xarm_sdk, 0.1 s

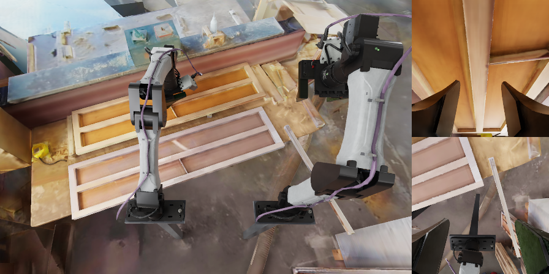R 273 -268 327, 49 1 -87, 1 -100 -1, 87. L 458 230 63, 2 -2 -100, -94 -34 -1, 55. Camera -157 48 856, 48 0 -88, 1 -100 0
right.set_servo_cartesian([273.4, -267.7, 327.4, -179.5, -29.2, 0.4])
right.set_gripper_position(850)
left.set_servo_cartesian([458.4, 230.2, 62.6, -179.4, -1.3, -70.1])
left.set_gripper_position(536)

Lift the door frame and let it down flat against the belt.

left.set_servo_cartesian([461.9, 232.7, 44.6, -178.6, -1.1, -70.1])
left.set_gripper_position(530)
